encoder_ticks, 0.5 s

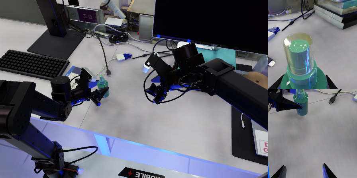R joints 41 90 79 -36 -20 -24, 291 24 202, 22 68 -70, 95 -30 1, 47. L joints 8 82 17 49 44 13, 339 227 91, 76 -60 -26, -61 -79 4, 47. Camera -121 0 725, 59 12 -80, 20 -98 0
2510,3076,2952,1637,1817,1770,47,2134,2982,2237,2603,2547,2192,47

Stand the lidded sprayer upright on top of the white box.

2510,3075,2952,1637,1815,1769,47,2247,2991,2257,2625,2565,2183,1
